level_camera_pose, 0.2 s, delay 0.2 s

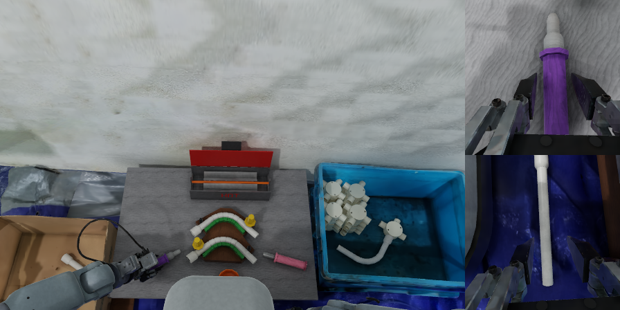R 194 1425 153, -43 90 5, 3 -4 100, 40. L -222 1372 347, 43 81 39, 48 16 -86, 40. Camera 1555, 2 87 49, 100 -2 0
R549856288457590505503496600040 L444843337543581539548516414040

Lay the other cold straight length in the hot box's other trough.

R549857287458591505504496600040 L443843339542581541549518414045
